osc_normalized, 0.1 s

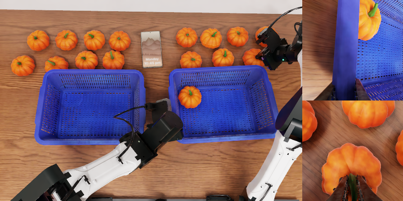R 537 -375 60, 42 33 -84, 68 -73 6, 7. L 268 -49 92, 53 -45 -72, 6 -82 56, 17. Camera 46 35 896, 35 -1 -94, 1 -100 1

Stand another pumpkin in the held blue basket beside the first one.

[0.010, -0.004, 0.148, -0.013, -0.039, 0.002, 1.00, 0.005, 0.002, 0.001, 0.000, 0.000, 0.000, 1.00]
